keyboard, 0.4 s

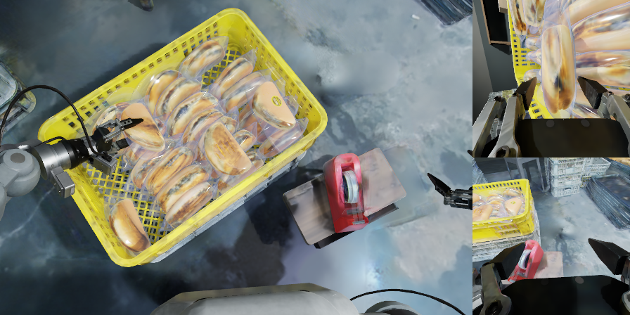R 443 801 192, -38 58 72, 88 -2 47, 101. L -248 945 312, 72 50 49, -35 86 -37, 68. Camera 1334, 0 97 24, 100 0 0

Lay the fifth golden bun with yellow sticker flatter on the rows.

L> a3 s1 j1
